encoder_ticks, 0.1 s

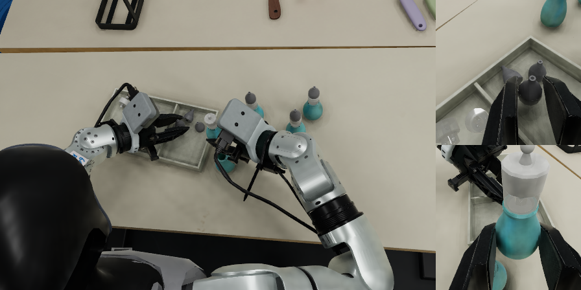R joints -23 -48 12 -18 35 27 42, 283 -71 87, 41 83 -37, 90 -44 -1, 30. L joints -37 31 -24 -7 -18 36 -34, 324 10 42, 44 -76 -49, -87 -50 0, 19. Camera -8 -203 742, 37 18 -91, 4 -98 -18
1792,1505,2187,1845,2451,2351,2530,30,1622,2406,1775,1969,1845,2454,1661,19

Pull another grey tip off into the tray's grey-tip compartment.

1792,1505,2187,1845,2451,2351,2530,0,1633,2406,1771,1973,1845,2449,1660,0
